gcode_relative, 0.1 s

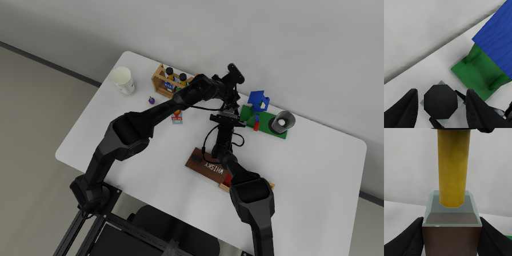R 528 -1 62, 97 20 -16, 20 -98 1, 44. L 538 4 155, 53 -37 -76, -58 -81 -1, 40. Camera 109 -19 869, 31 14 -94, 42 -91 0

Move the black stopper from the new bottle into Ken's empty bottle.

T1 G91 G1 X0.0 Y0.0 Z0.0 A0.0 B0.0 C0.0 S0.0
T2 G91 G1 X-0.5 Y0.8 Z-0.2 A0.0 B0.0 C0.0 S39.8
